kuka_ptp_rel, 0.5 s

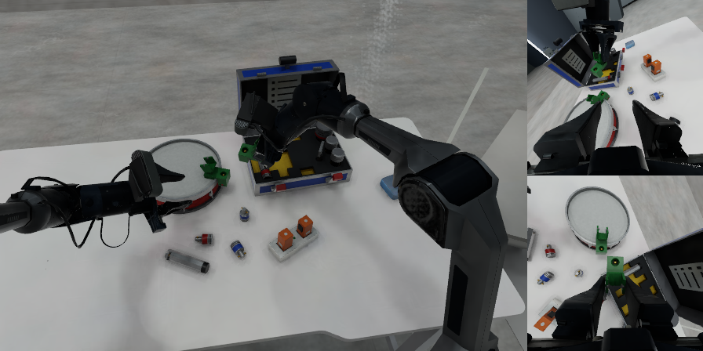R joints 25 115 -98 12 49 -51, 448 -48 164, 36 38 -85, 90 -37 21, 28. L joints -5 96 -44 85 -49 -23, 350 120 157, 44 -77 -46, -88 -29 -37, 50. Camera -107 13 723, 65 -8 -76, -10 -99 2

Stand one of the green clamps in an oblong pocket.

R: PTP_REL {A1 -1.89, A2 2.34, A3 -2.37, A4 -10.48, A5 -2.19, A6 24.01}
R: GRIP(0.0)
L: GRIP(51.1)
